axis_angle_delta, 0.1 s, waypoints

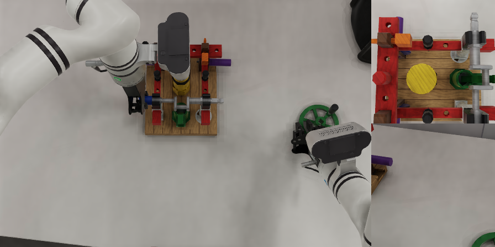R 406 -198 17, 67 23 -71, 33 -95 0, 16. L 399 120 117, -1 -8 -100, -100 -9 2, 16. Camera 105 10 1018, 27 3 -96, 10 -99 0

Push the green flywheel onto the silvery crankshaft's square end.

right position: 0.2 0.3 -0.1; rotation: 0.61 -0.54 0.58 0.2; gripper: 1.4
left position: 0.0 0.1 0.0; rotation: -0.93 -0.09 -0.35 0.6; gripper: 0.0
